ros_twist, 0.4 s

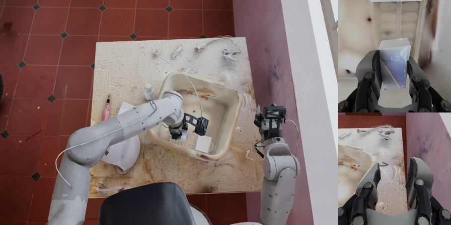R 467 -407 220, 97 -1 -23, -1 -100 0, 41. L 421 -92 65, -11 -18 -98, -95 30 5, 37. Camera 76 -43 1206, 36 0 -93, -3 -100 -1

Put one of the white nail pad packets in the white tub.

right_twist: {linear: {x: 0.000, y: 0.000, z: 0.000}, angular: {x: 0.00, y: 0.00, z: 0.00}}
right_gripper: {position: 0.040}
left_twist: {linear: {x: -0.001, y: 0.001, z: -0.004}, angular: {x: -0.01, y: 0.00, z: -0.01}}
left_gripper: {position: 0.052}
